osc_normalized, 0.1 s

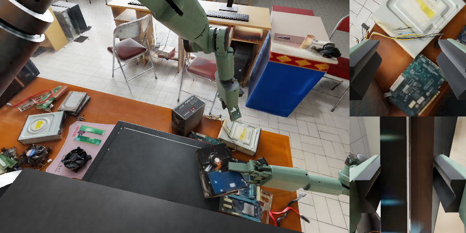R 316 -120 218, -5 100 -1, -1 -1 -100, 40. L 561 -118 202, 15 -29 -94, -87 -49 1, 53. Base. Head 12 52. Camera 103 12 718, 60 12 -79, 21 -98 1

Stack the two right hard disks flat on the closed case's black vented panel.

[-0.001, -0.007, -0.008, 0.000, 0.000, 0.000, 1.00, 0.000, 0.000, 0.000, 0.000, 0.000, 0.000, -0.39, 0.000, 0.000, 0.000, 0.000, 0.000]
